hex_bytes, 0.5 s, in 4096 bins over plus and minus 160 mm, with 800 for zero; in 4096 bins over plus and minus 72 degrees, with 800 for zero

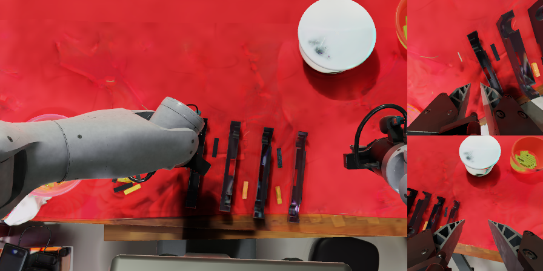R 303 923 151, -4 94 34, 99 0 11, 43. L -53 1034 146, 0 100 0, 83 0 -56, 19. Camera 1086, 0 98 19, 100 0 0

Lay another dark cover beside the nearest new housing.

8008008008008008007662B154683D7FA803BA5C80
